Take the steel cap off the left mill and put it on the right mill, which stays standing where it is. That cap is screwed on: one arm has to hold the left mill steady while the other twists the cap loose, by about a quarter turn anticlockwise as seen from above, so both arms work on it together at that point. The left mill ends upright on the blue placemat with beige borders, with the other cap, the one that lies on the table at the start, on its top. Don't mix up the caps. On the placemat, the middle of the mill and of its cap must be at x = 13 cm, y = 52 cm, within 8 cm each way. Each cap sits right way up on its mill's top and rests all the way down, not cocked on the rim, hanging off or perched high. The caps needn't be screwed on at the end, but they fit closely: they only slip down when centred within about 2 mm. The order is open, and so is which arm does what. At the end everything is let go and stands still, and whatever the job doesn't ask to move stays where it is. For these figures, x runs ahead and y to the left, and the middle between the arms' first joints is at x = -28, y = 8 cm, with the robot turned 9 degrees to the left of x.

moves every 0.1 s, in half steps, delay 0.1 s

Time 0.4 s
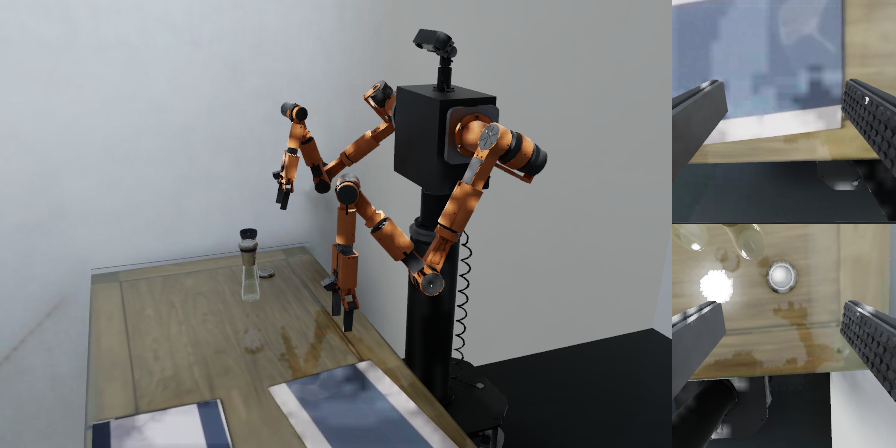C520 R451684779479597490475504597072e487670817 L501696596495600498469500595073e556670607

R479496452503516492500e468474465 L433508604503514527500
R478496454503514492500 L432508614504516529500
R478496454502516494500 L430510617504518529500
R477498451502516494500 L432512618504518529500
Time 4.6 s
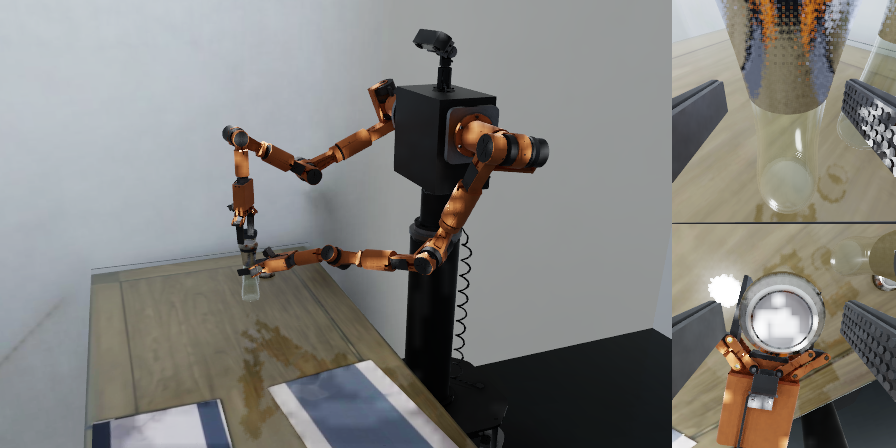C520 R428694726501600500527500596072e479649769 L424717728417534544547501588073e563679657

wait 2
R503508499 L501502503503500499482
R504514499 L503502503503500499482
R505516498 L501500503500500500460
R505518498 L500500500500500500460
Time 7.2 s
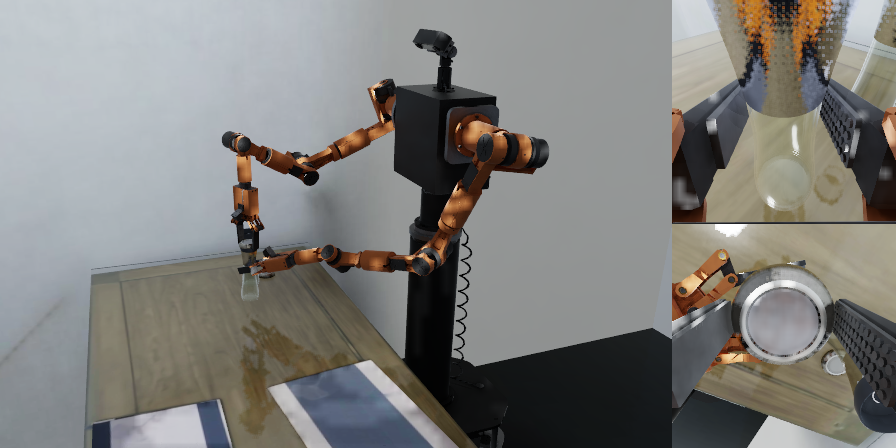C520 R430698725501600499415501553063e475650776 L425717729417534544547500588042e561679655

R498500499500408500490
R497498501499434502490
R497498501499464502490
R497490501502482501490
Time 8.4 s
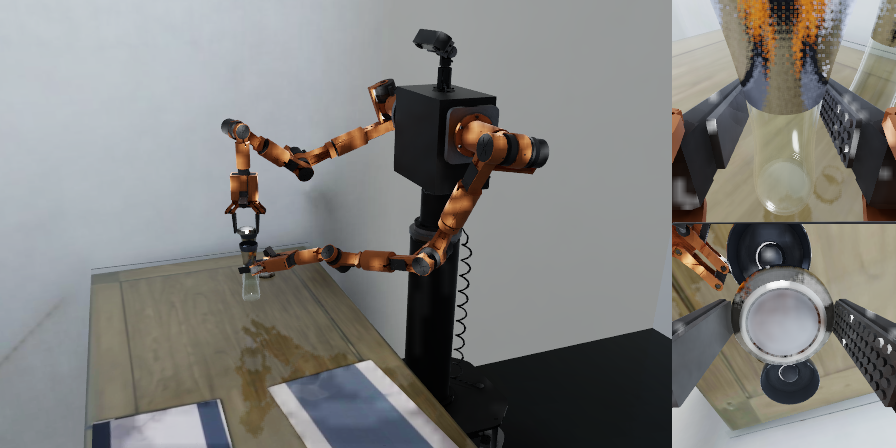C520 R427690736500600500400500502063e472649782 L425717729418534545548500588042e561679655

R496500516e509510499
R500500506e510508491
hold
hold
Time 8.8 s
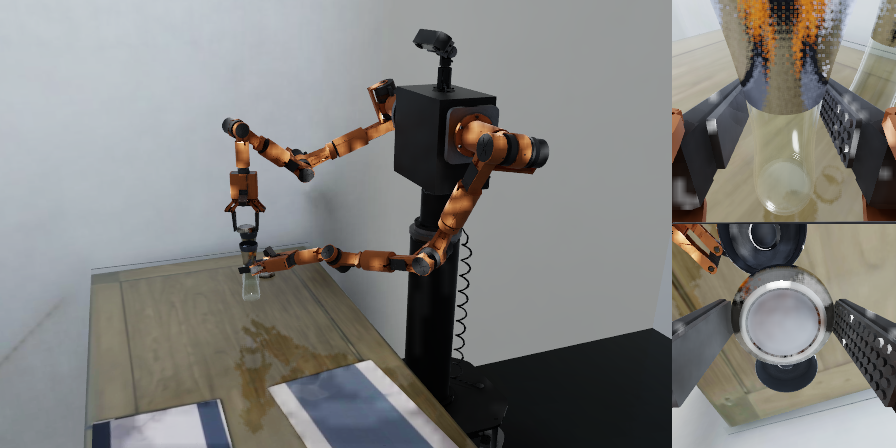C520 R427690739500600500400500503063e472650783 L425717729417534545548500588042e561679655

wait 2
R499500508506500502490
R501502515514500503490
R502506524526500505490
R501506532533500508490
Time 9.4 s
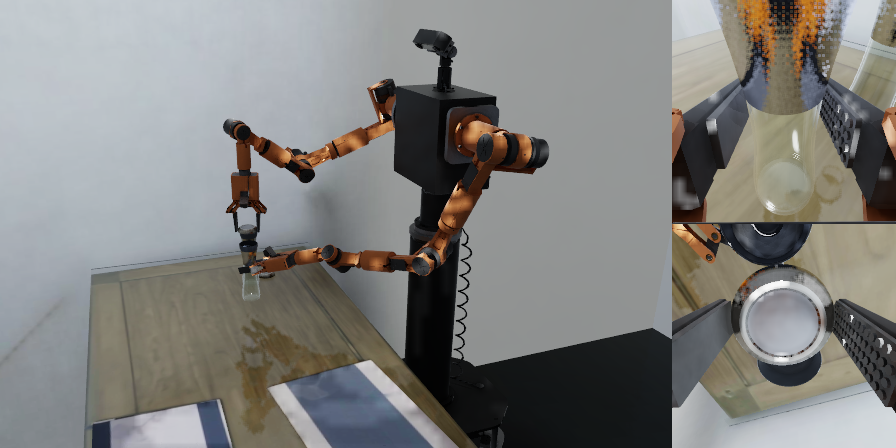C520 R427691742499600508400499502063e473650782 L425717729417534545548500588042e561679655

R501508534530498506490
R499514533524498504490e512508483
R499516527514500503490e514514490
R497514520
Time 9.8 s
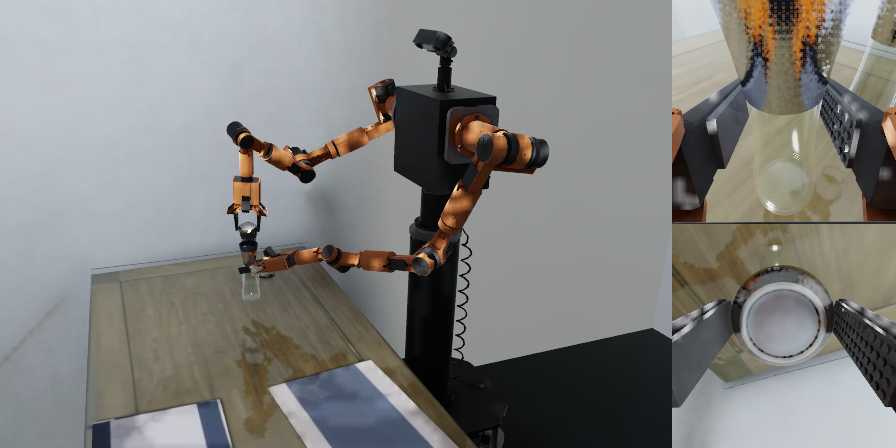C520 R427693749494596527400494500063e473649780 L425717729417534545548500588042e561679655

R497512520
R498508518
R498504518
R498502518e508510501
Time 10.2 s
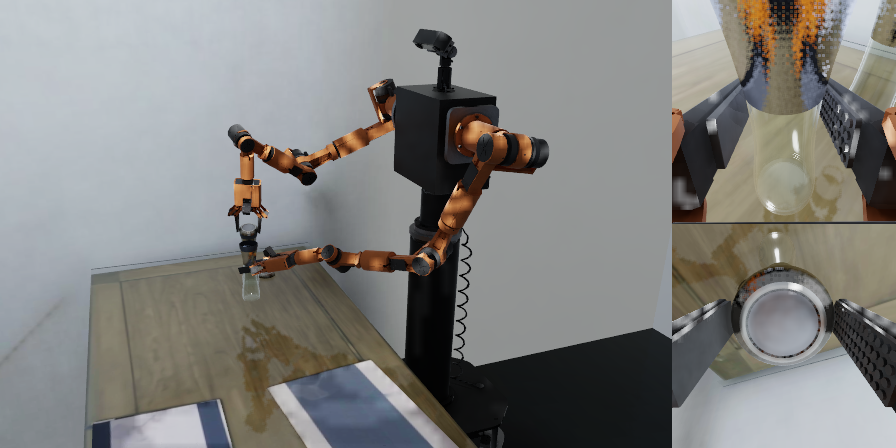C520 R427695753494596529400494501063e474652782 L425717729417534545548500588042e561679655

R497504514496500499490e510514501
R499506508492502499490
R499506502485500499490
R500506500482500498490
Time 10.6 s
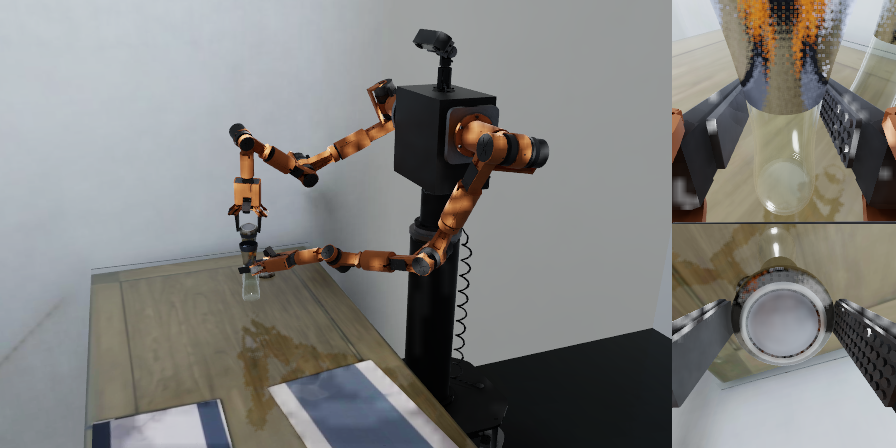C520 R426696755495597524400494501063e475654784 L425717729417534545548500588042e561679655

R500506500482500498490
R500506500482500498490
R500506500484502496490
R500506500484502496490
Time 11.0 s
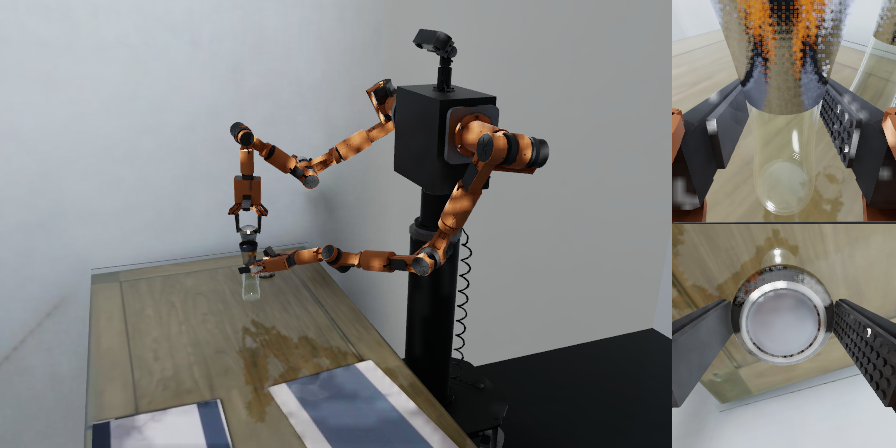C520 R426697755497599511400496502063e477658788 L425717729417534545548500588042e561679655

R501506498487500500490e513514505
R501508498492500499490e514512497
R501508496
R501504496
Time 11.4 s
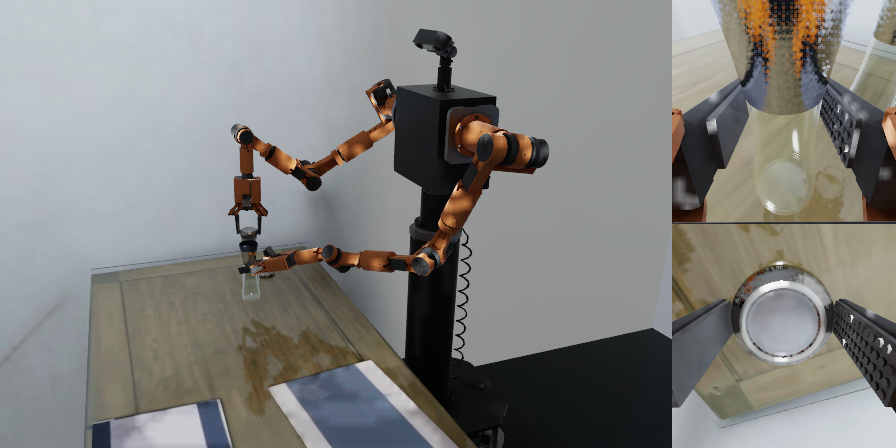C520 R426698755498600502400498503063e478660789 L425717729417534545548500588042e561679655

R501502496
hold
hold
hold
R500500500500500500514
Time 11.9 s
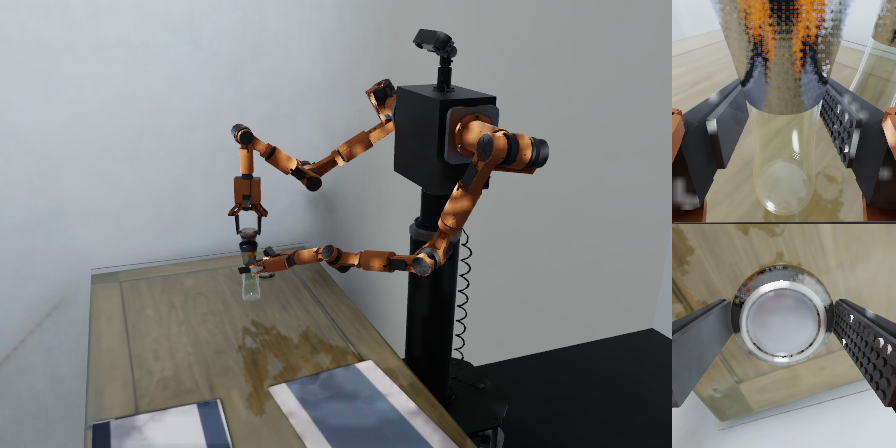C520 R426698754498600502400498503063e479660789 L425717729417534545548500588042e561679655

R500500500500500500511
R500500500500500500510
R500500500500500500506
hold
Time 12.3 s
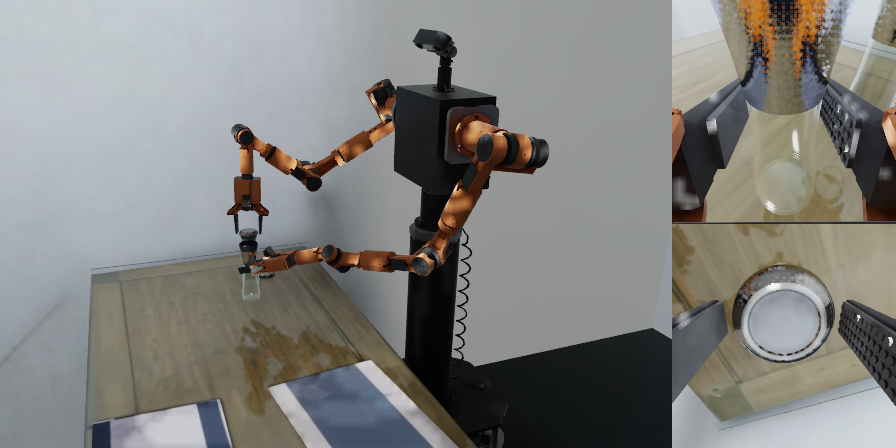C520 R426698754498600502400498503070e479660789 L425717729417534545548500588042e561679655

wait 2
R500488500
R500476500
R507460515496498501500
R516446531494498500500
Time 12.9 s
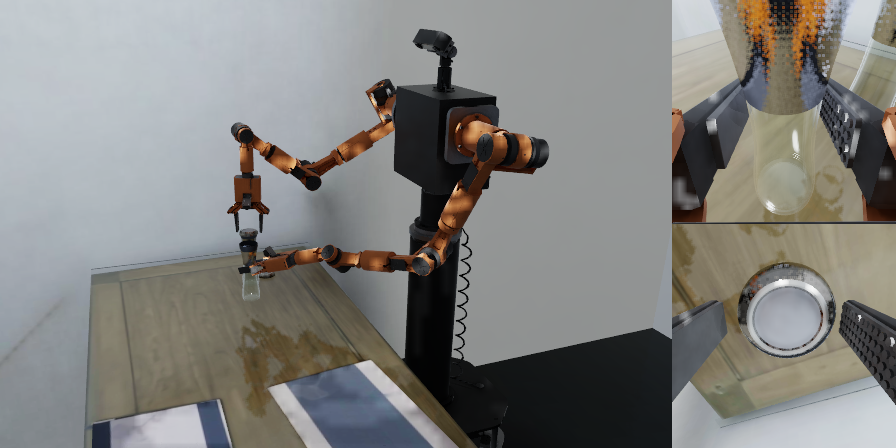C520 R427696755499600502400499502071e478660790 L425717729417534545548500588042e561679655

R535470568488498498500
R552498599480496497500
R546550591482498496500
R536588570486498497500
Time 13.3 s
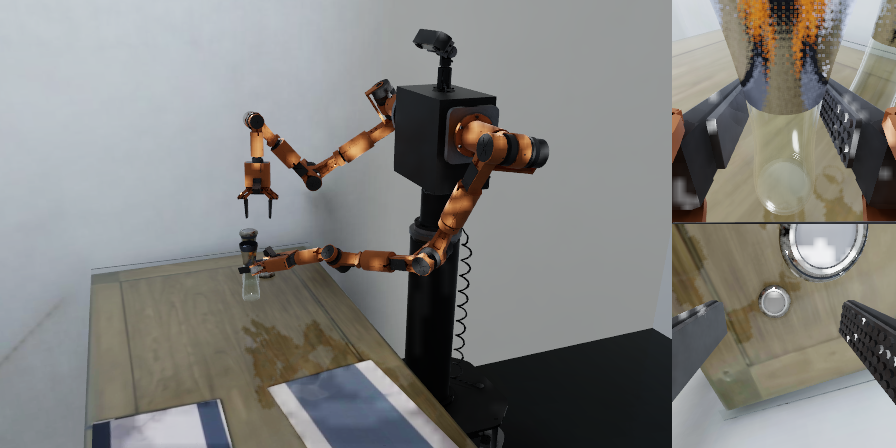C520 R434692770499600490400499500071e481665802 L425717729417534545548500588042e561679655

R520610533494498498500
R505620504
R500610494
R498598493
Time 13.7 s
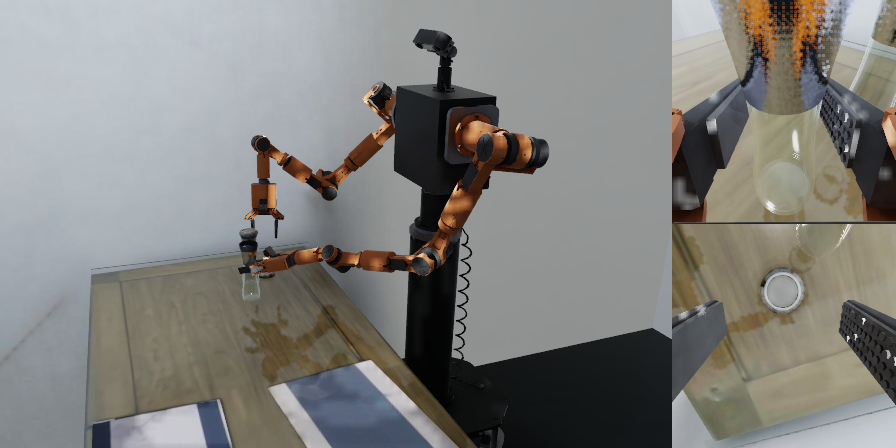C520 R437714776500599486400500499071e495676811 L425717729417534545548500588042e561679655

R497582490
R498570489
R497556490e516508510
R496542492e509506510
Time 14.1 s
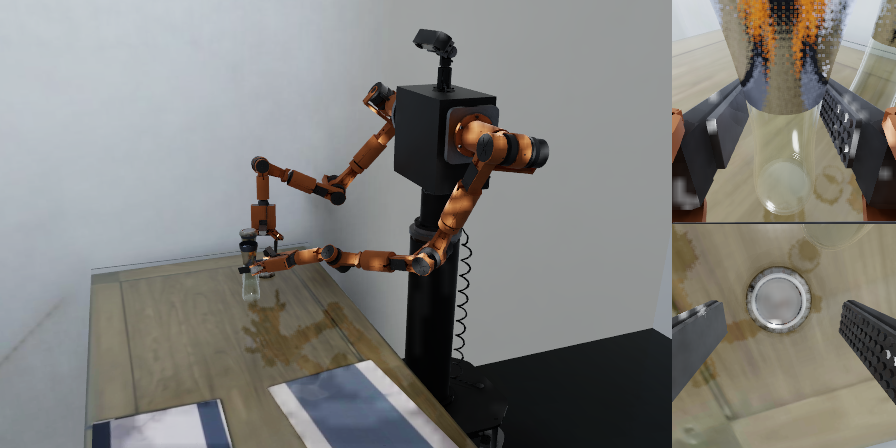C520 R437731773500599486400500499071e501680812 L425717729417534545548500588042e561679655

R499528497
R499516497
R499508497
hold
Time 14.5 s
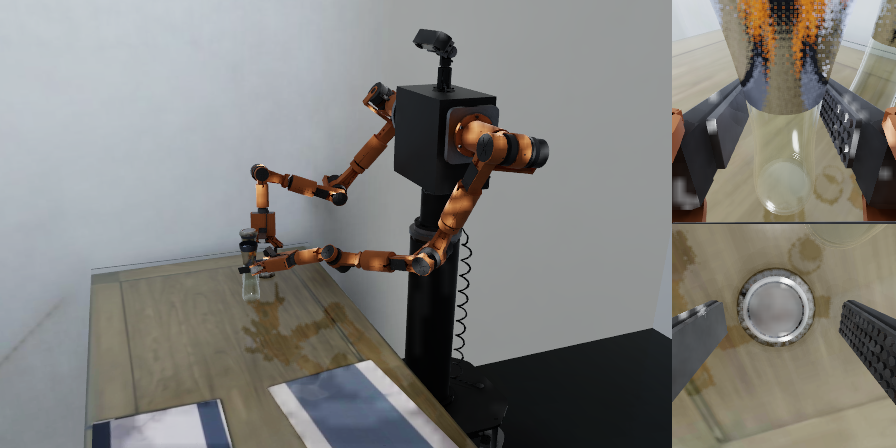C520 R436737772500599486400500499071e503681813 L425717729417534545548500588042e561679655

hold
hold
R504512499
R509524499498502499500
R509530499
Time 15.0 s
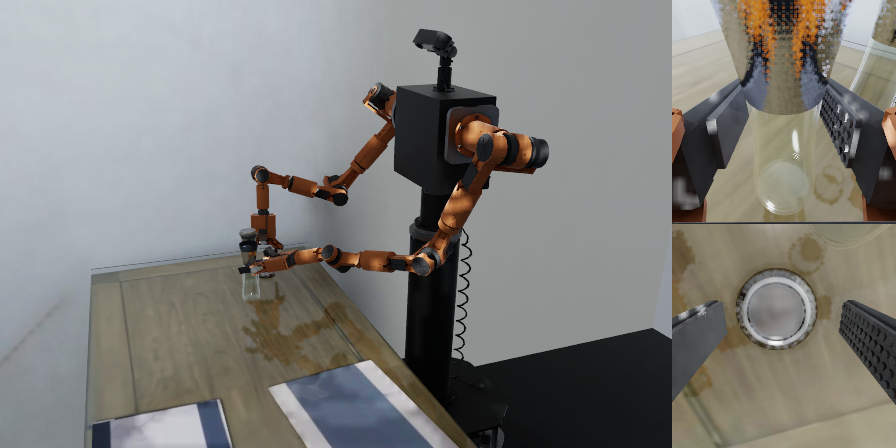C520 R437739772500599486400500499071e503681813 L425717729417534545548500588042e561679655

R505532498
R503522499
R502514501
R500506500500500500460
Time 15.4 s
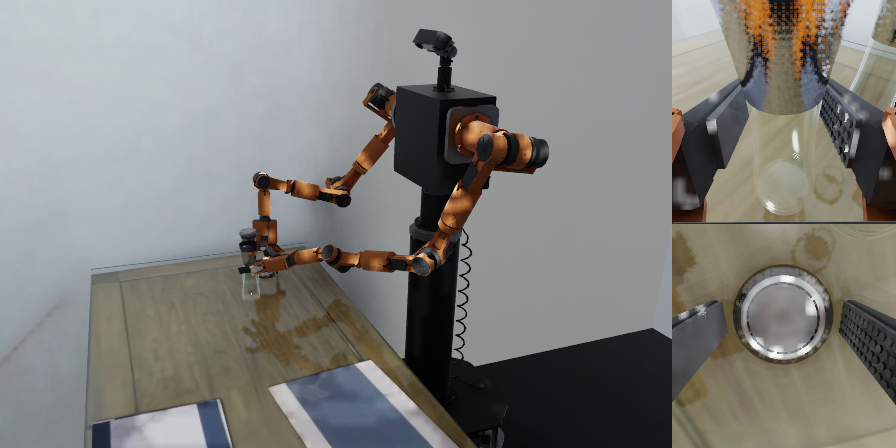C520 R438744772500599485400500500071e506682813 L425717729417534545548500588042e561679655

R500502500500500500460
R501500498500500500460
R502502501502498501460
R502498501500498500460
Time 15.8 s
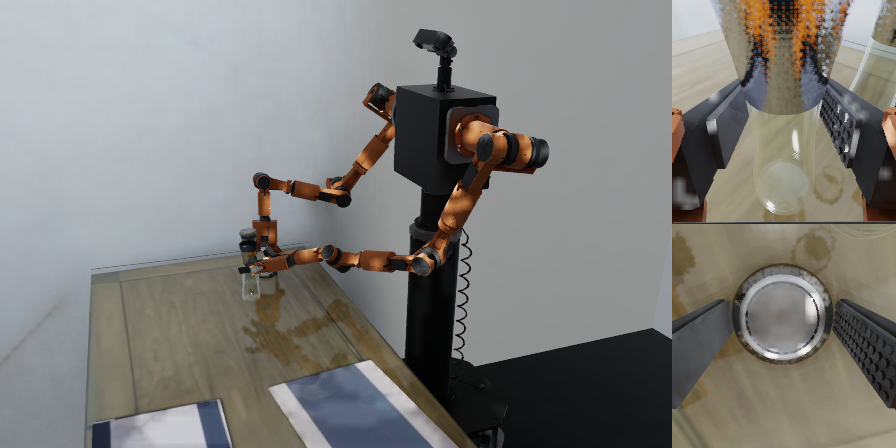C520 R438744772500599485400500500064e506683813 L425717729417534545548500588042e561679655

hold
hold
R502488505
R505478510
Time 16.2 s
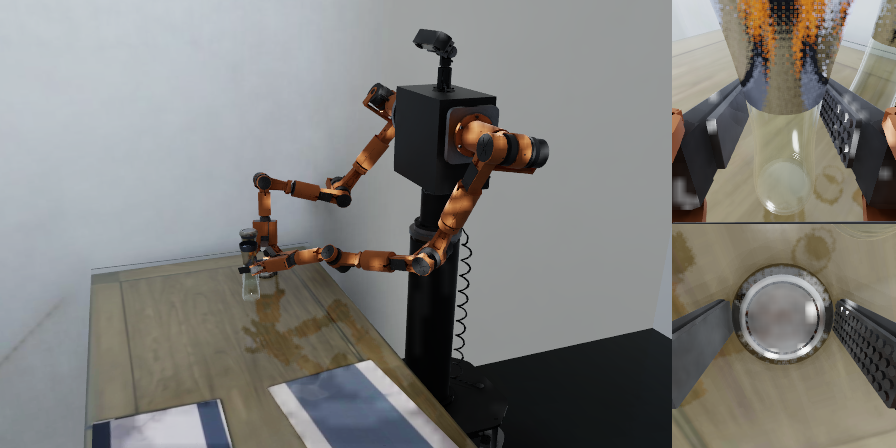C520 R438744772500599485400500499064e506683813 L425717729417534545548500588042e561679655

R512452519
R517428529
R515402529
R515380524
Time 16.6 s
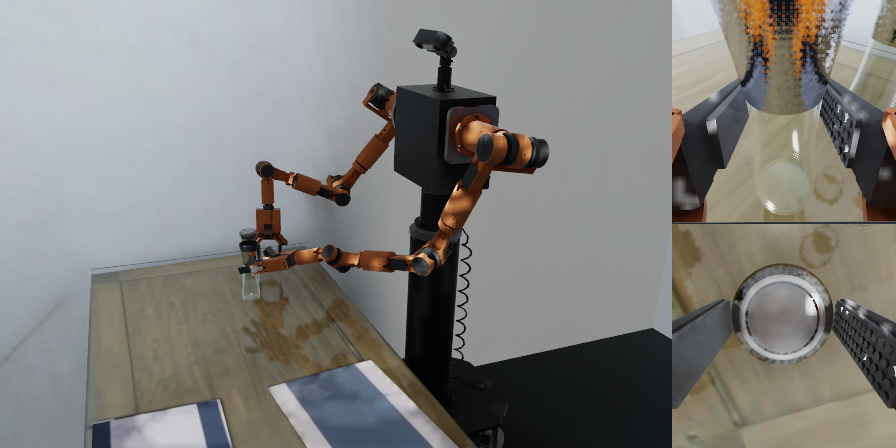C520 R443729778502599486400501499064e503681816 L425717729417534545548500588042e561679655

R507370517
R505370510
R502368505
R499368502
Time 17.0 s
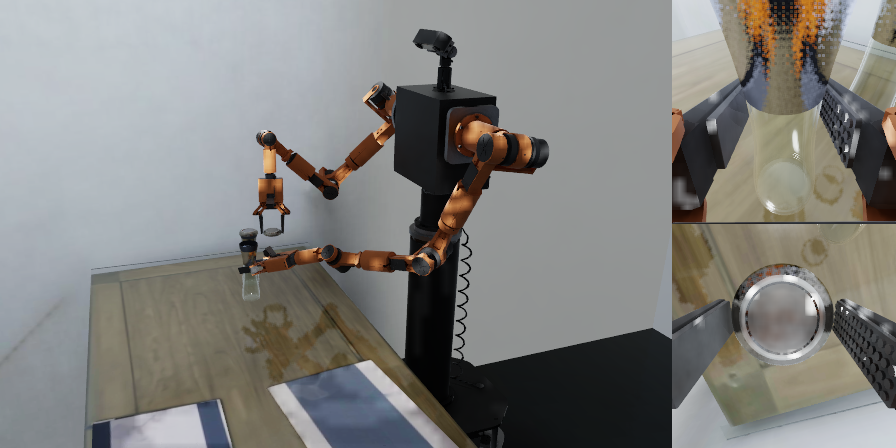C520 R444704780502599486400501499064e493675815 L425717729417534545548500588042e561679655

R479398457489502502490e435448473
R461430412480504503490e454458456
R456466391476502502490
R455494382474502501490
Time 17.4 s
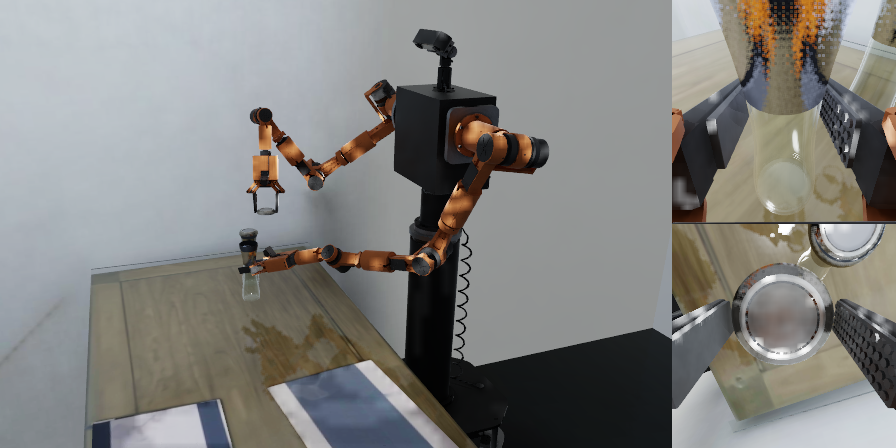C520 R438685769500597476400500501064e482665808 L425717729417534545548500588042e561679655

R459502390478502501490
R466506399481502500490
R475512415485502501490
R488522428491500501490
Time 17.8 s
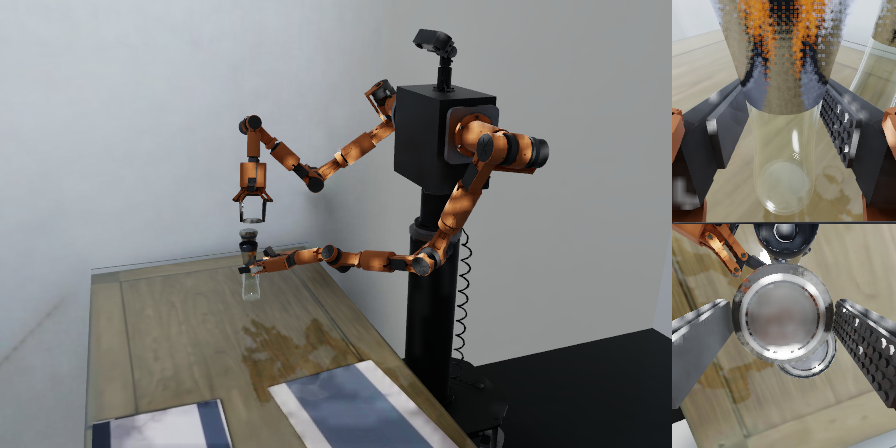C520 R430686746499592461400500503064e482664796 L425717729417534545548500588042e561679655

R497522444494500500490
R498520457
R499514472
R500508483
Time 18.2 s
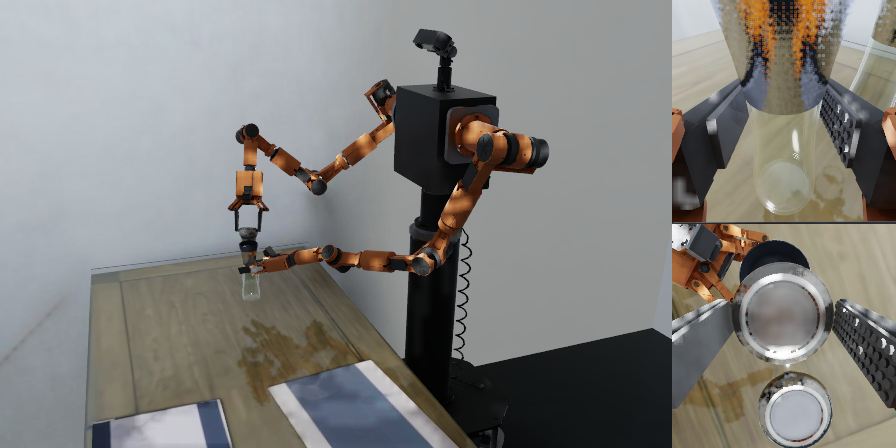C520 R428690734498590457400499503064e484665791 L425717729417534545548500588042e561679655

R501504492
hold
hold
hold
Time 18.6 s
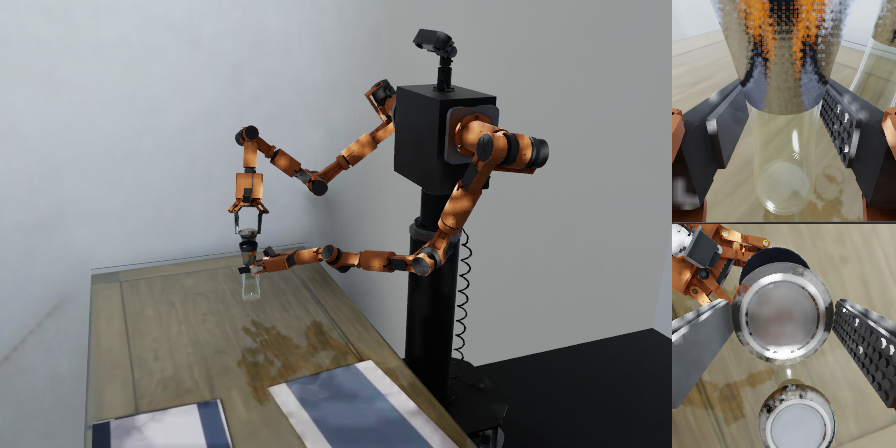C520 R428690733498590457400499503064e485665790 L425717729417534545548500588042e561679655

hold
R501506492
R504512484
R505516480501498498490
R506516479
R503510480
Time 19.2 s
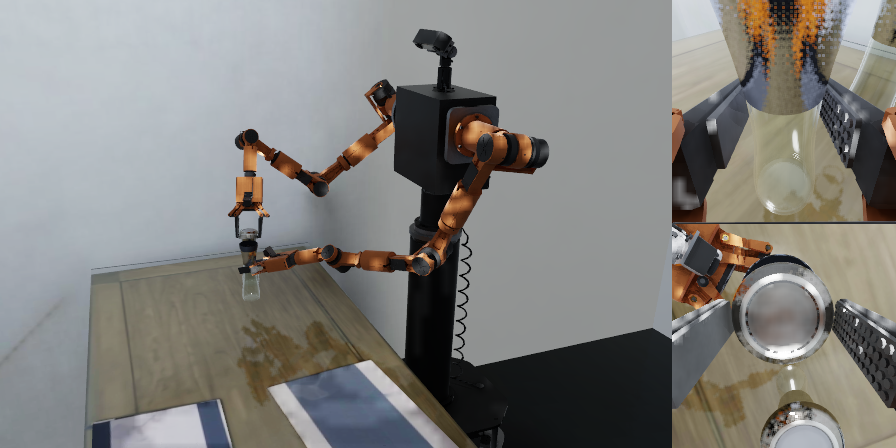C520 R429693730499590457400500503064e486666788 L425717729417534545548500588042e561679655

R500506481
R500504481
R500502481503500499490
R499502491511500500490
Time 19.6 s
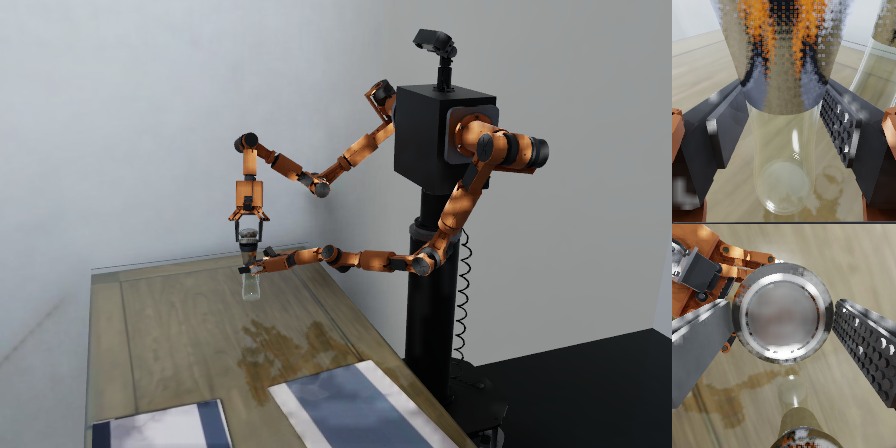C520 R430695726499591458400501503064e486665786 L425717729417534545548499588042e561679655

R499502497517500500490
R501504498518500498490
R500504500519500500490
R500504500519500500490
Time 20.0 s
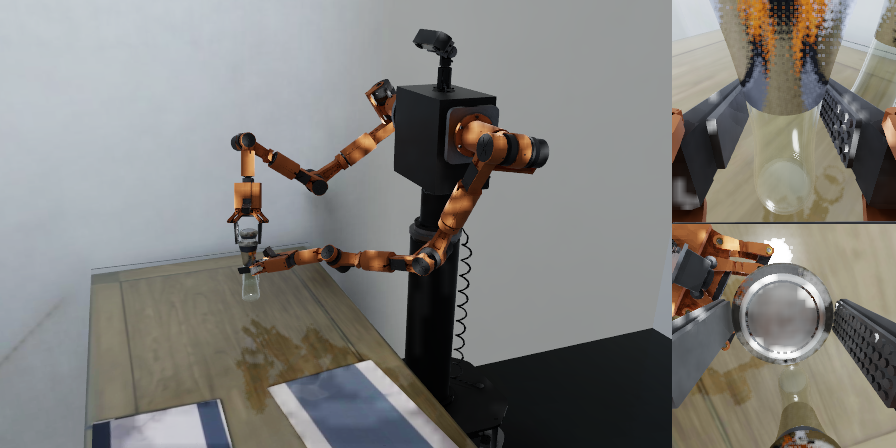C520 R429696725500595470400501503064e484662782 L425717729417534545547499588042e561679655

R500504500520500499490
R500504500517498500490
R500504500513498500490
R501504504506500500490
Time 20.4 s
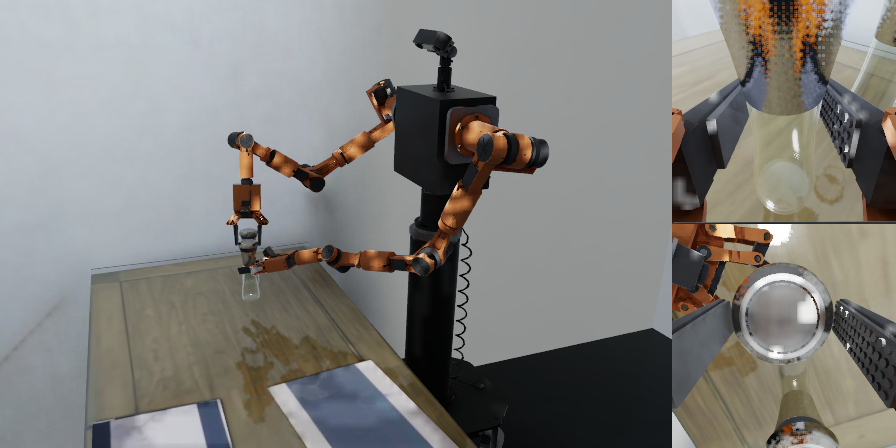C520 R429697725500599484400501502064e481658778 L425717729417534545547499588042e561679655

R500502506
hold
hold
hold
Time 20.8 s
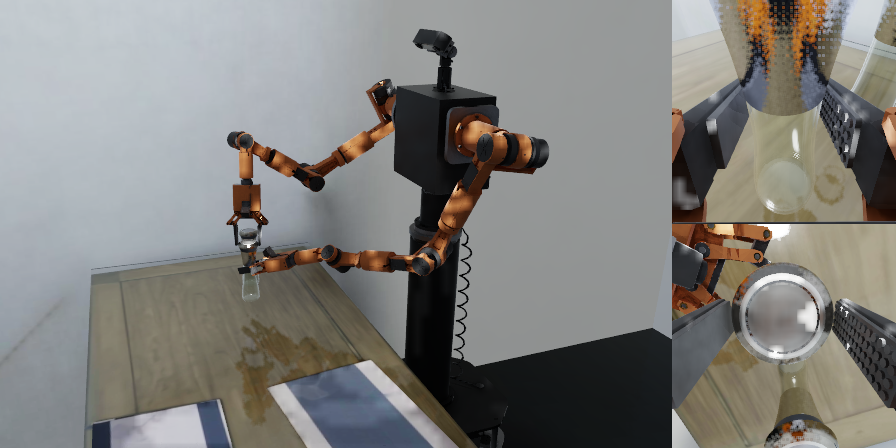C520 R429697725500599484400500502064e481657777 L425717729417534545547500588042e561679655

hold
R500500500500500500514
R500500500500500500510
R500500500500500500509
R500500500500500500506
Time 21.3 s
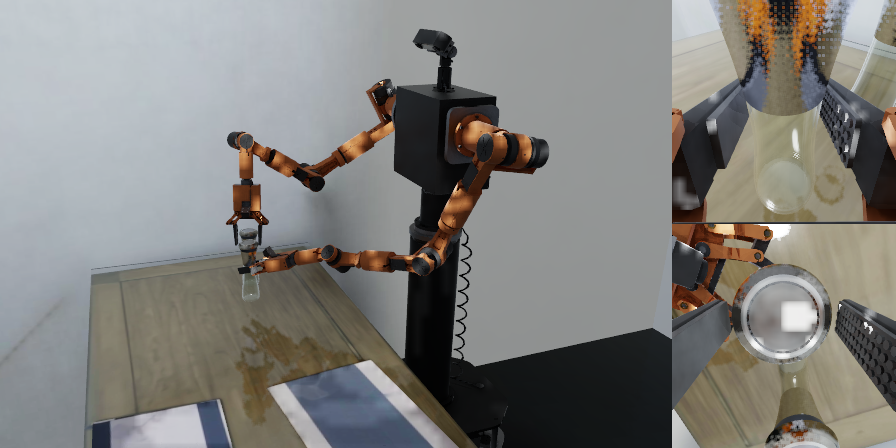C520 R430697725500599484400500502068e481657777 L425717729417534545547500588042e561679655

hold
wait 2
R500490500
R500480500
R500458500
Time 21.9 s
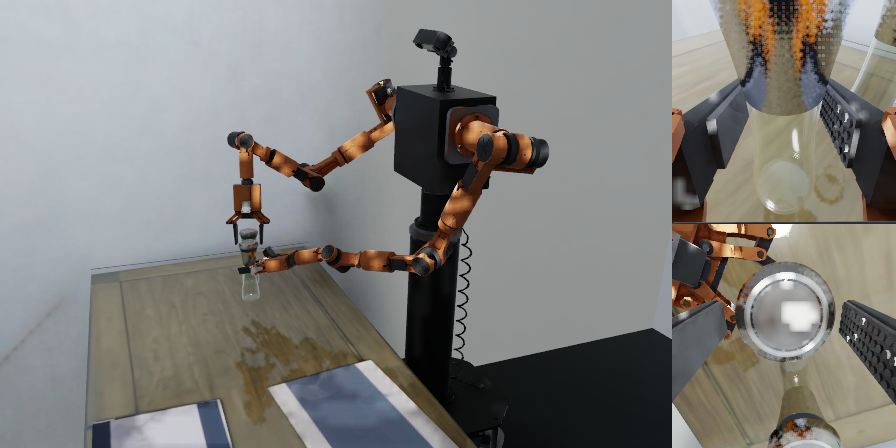C520 R430696726501599485400501502071e480656777 L425717729417534545547500588042e561679654

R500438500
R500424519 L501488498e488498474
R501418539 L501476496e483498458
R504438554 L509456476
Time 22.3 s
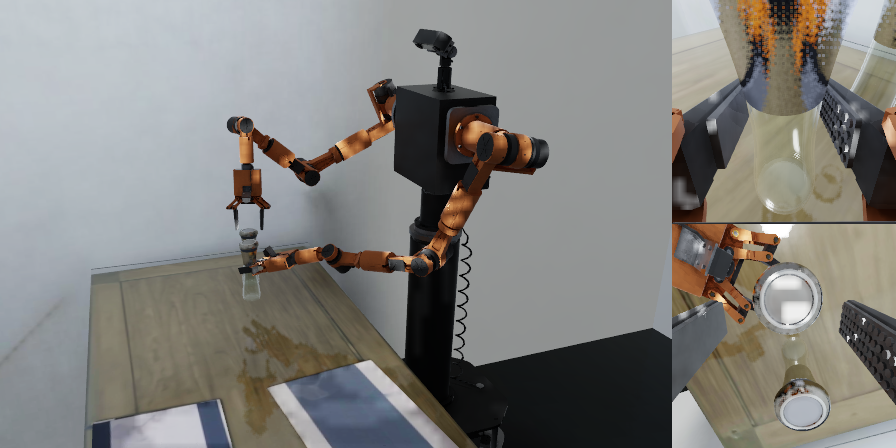C520 R431681730501599485400501502071e476651778 L425716728417535544547500588042e561679649

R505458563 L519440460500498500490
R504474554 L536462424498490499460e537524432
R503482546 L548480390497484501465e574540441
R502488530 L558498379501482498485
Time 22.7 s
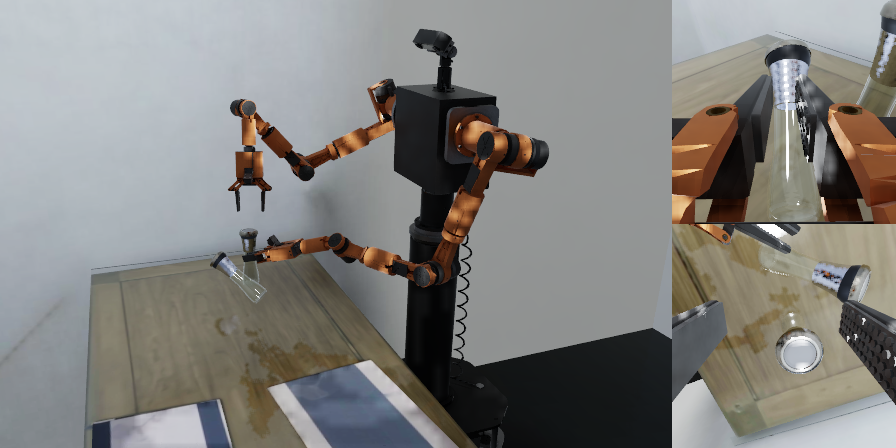C520 R431674740500599484400501502071e473649782 L430704717415534540543501590008e562681637

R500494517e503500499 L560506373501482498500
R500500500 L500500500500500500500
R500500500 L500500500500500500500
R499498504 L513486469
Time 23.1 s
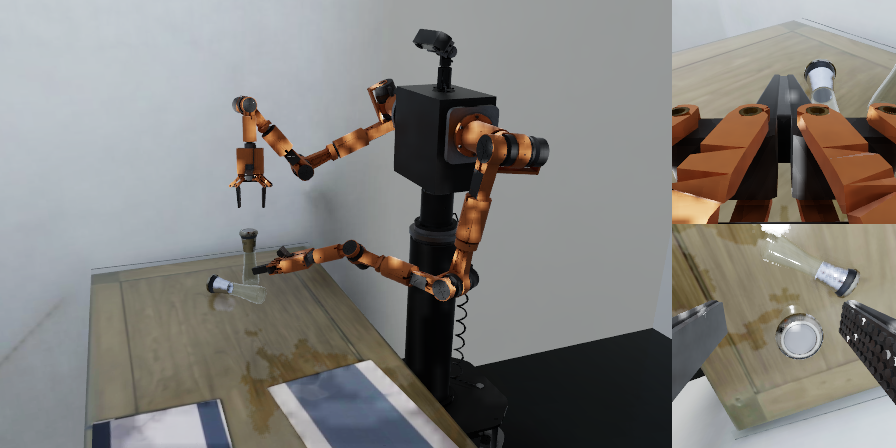C520 R431672743500599484400501502071e472649783 L437705702412534534536500593000e573686629

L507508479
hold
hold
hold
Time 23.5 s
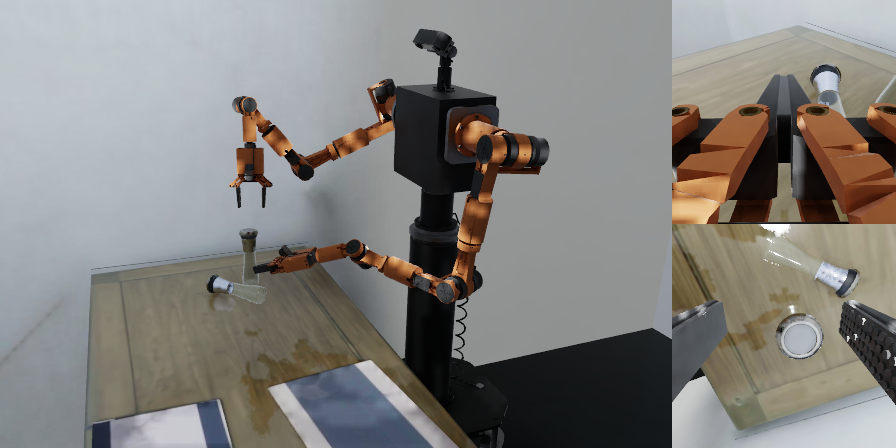C520 R431672743500599484400501502071e472649783 L438705699412535532535500594000e575686627

R498504495500506500491 L507502492500504500540
R493508491501514498491 L515504482500508500540
R485514482501532496493 L527510465498516499540
R478520473499546496500 L538510452498522499540e520486403
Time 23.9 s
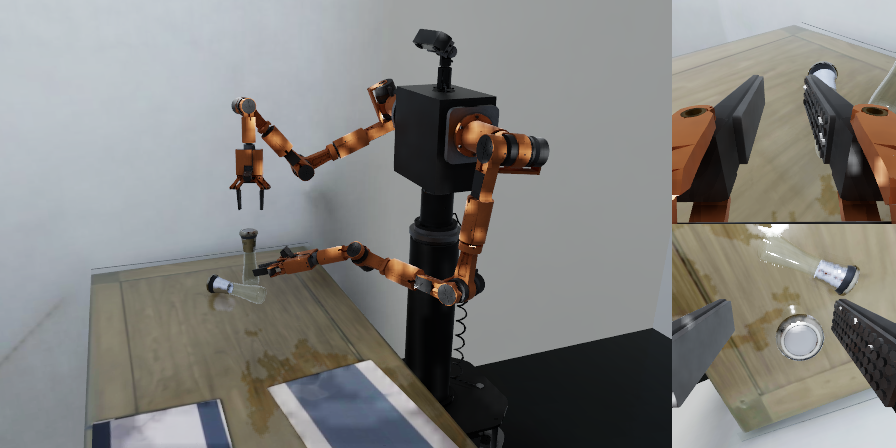C520 R429674742500599485401502516061e473649780 L442705696415534539541499591041e576685617

R470526464500562494500 L543512445498522499531e525478401
R466530458503576492500 L540510446502522501519
R465532456503578492500 L537512450499520502506
R465534456500580494500 L534510453497518501500
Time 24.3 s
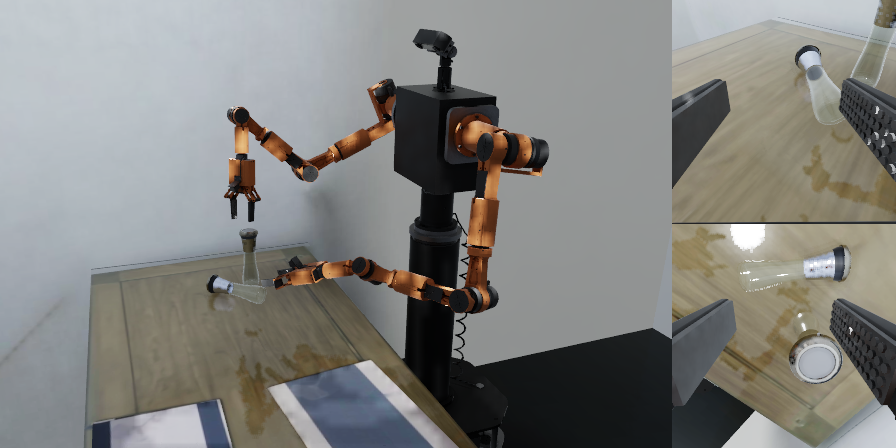C520 R424681735498599487420506560061e476648773 L450708686421534551554500584071e578680598

R463536455500582494500 L525508466498514499500
R464536453501580492500 L514506478498508499500
R471558462501580492500 L505502491e506498494
R478578471501580492500 Le508506507
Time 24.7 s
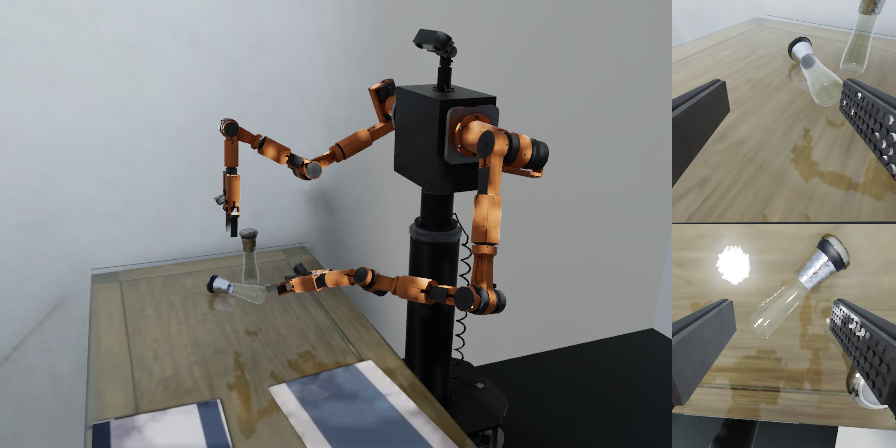C520 R415689726496599490474509596061e479645764 L454708680426535558562502579071e578673586

R490594486501572492500
R499604497502564494500
R504598506502550494500
R507590509499536496500
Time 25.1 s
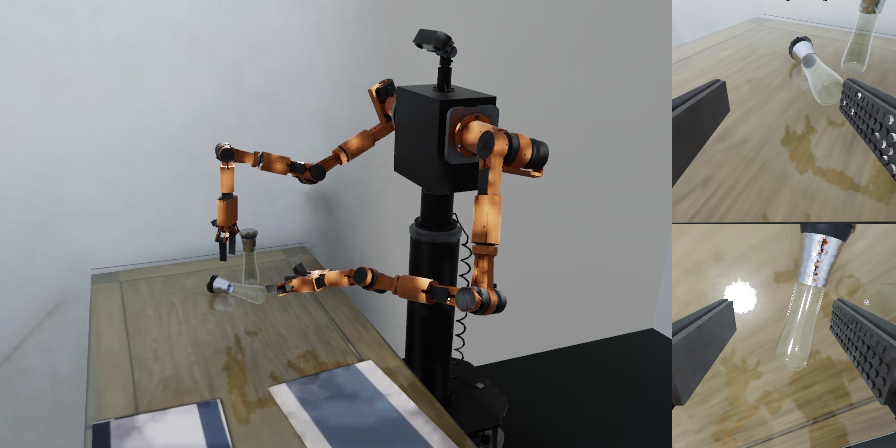C520 R413709723496600493527508596061e483647762 L454708680426535558562501579071e579673586

R507574511501522498500
R506562513501512498500e505526521
R507550511501506498500e503522522
R504538512 Le507510509
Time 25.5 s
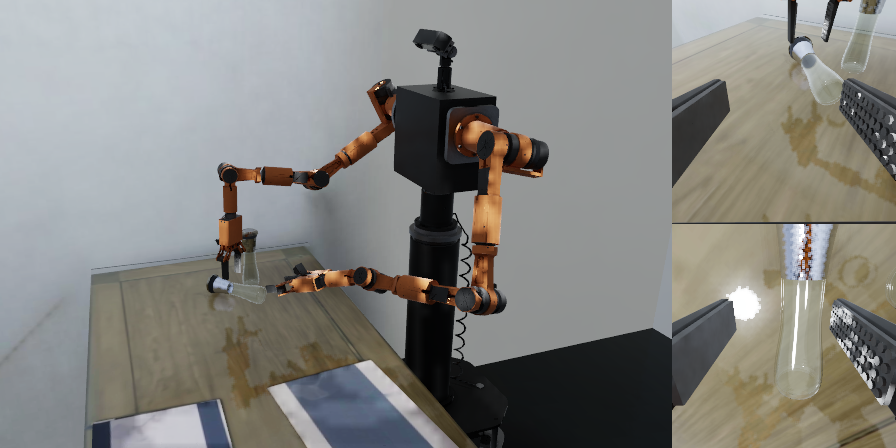C520 R415724725497600493542507590061e485652764 L454708680426535558562501579071e579673586

R504524508 Le509510512
R503516503
R501508503
hold
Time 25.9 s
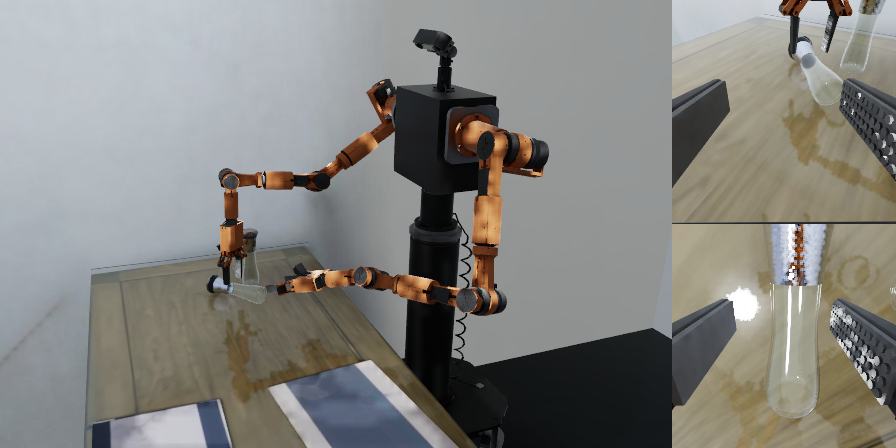C520 R416729726498600494543507590061e486654766 L454708680426535558562501579071e579674587

hold
hold
hold
hold
